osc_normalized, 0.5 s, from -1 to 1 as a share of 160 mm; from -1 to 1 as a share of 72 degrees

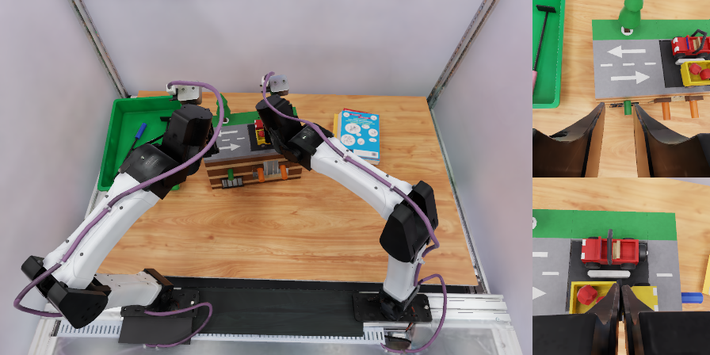R 415 11 254, 87 15 -48, 19 -98 3, 5. L 319 174 328, 89 2 -47, 8 -99 11, 24. Camera -164 19 960, 51 1 -86, 2 -100 0

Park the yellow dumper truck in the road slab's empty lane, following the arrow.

[0.001, -0.003, 0.002, -0.002, -0.001, -0.001, 1.00, 0.002, 0.002, -0.002, 0.000, 0.000, 0.000, 0.47]
